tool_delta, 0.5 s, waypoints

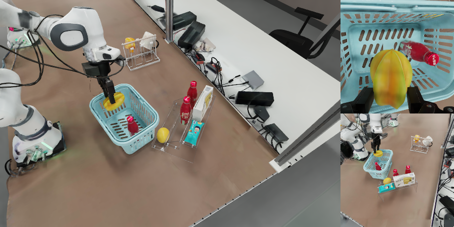R -272 652 567, 7 95 -30, 58 -28 -76, 48. Camera 891, 0 80 60, 100 0 0

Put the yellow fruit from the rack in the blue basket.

R515482624499500500460
